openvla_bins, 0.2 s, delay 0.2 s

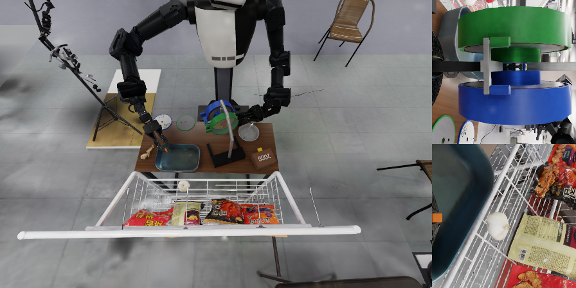R -267 31 903, 45 86 24, -82 51 -25, 9. L 100 -122 945, -94 34 -2, -32 -84 43, 11. Camera 953, 0 -46 -89

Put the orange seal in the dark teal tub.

126 136 141 129 130 131 0 128 128 128 128 128 128 0
